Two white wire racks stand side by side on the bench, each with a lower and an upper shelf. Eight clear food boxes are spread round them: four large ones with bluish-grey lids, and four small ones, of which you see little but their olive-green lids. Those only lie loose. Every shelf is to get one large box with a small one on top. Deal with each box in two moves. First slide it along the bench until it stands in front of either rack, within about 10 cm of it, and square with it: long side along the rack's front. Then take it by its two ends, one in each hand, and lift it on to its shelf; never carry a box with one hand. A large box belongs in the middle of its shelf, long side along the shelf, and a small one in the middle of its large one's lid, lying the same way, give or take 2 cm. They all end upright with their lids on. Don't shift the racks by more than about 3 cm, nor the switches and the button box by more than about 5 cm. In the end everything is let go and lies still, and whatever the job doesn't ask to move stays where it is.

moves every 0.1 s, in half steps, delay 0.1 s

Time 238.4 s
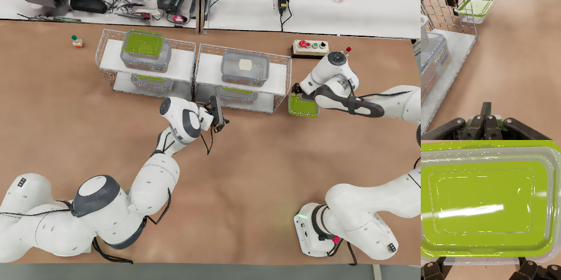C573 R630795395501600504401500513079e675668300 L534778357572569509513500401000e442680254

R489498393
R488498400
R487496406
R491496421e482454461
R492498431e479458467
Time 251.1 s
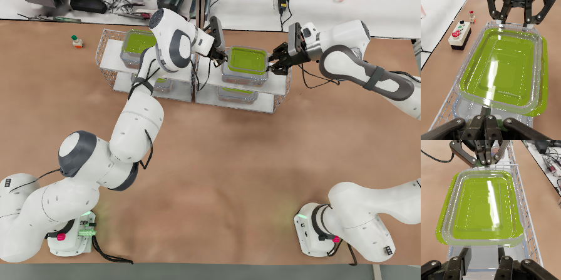C573 R563725398429570509513500599039e674659293 L530724404570571510514500401000e432677287

R497498496 L497496496
R514494494 L481492497
R531490491 L466490501
R544470484 L453470496
R540450478 L453452492
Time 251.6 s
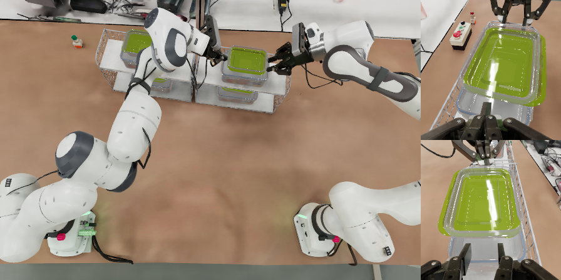C573 R569723397429569509513500599039e676659290 L524722405571570510514500401000e431673284

R528434463500498500508 L458434472500500500514
R523434451498500499508 L462434460500500500514
R519442436498500499517 L462444447500500500533
R521450432500500500512 L458452441499500502524
R521454428500500500521 L455456439499500502540
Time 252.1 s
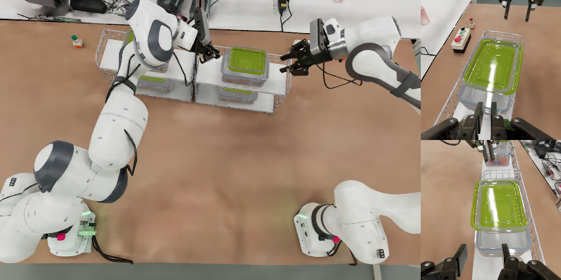C573 R576707386429570509512500599059e682655276 L515706395571569509514500401020e427661274

R520452429499500502512 L457454440500500500537
R518450430497500501523 L458454441500500500540
R518452433499500502514 L458456442500500500540
R513466448500498500517 L466468456500500500540
R508478462500498500508 L475478469500500500531
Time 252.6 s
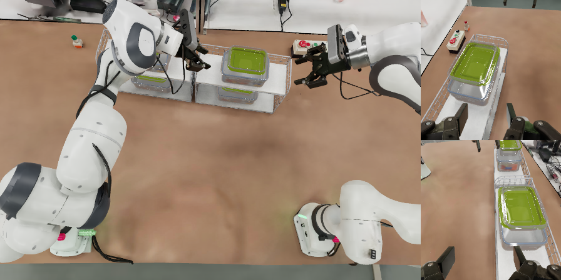C573 R581695370428569509513500599083e687655262 L506694381572569509513500401064e421650261

R500492482498500499505 L488496487499500502523
R496496491 L496500495499500502514
R496502495 L496502498499500502506
R497502496
R496502498
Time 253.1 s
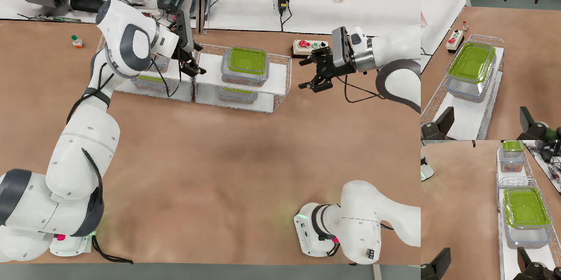C573 R582694368429569509513500599087e688655259 L504693380571570509513500401087e419648258

hold
hold
hold
hold
hold
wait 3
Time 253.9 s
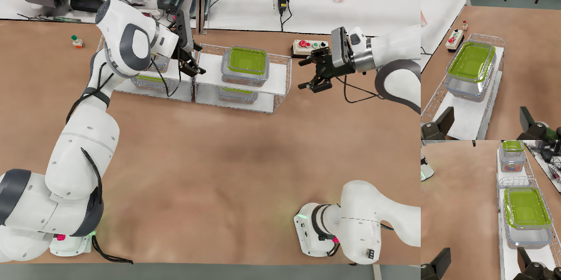C573 R581694368429570509513500599087e688655259 L504693380571570509513500401087e419648258

hold
hold
hold
hold
hold
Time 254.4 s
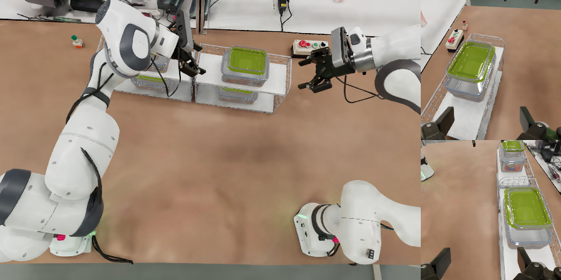C573 R581694368429570509513501599087e688655259 L504693380571570509513500401087e419648258

hold
hold
hold
hold
hold
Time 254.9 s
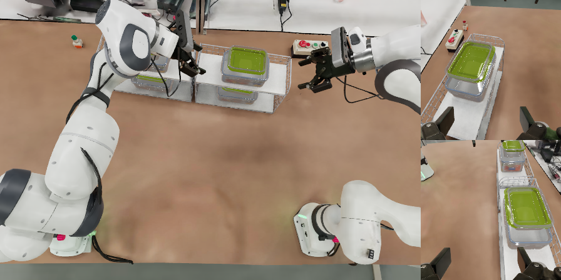C573 R581694368429570509513501599087e688655259 L504693380571570509513500401087e419648258

done
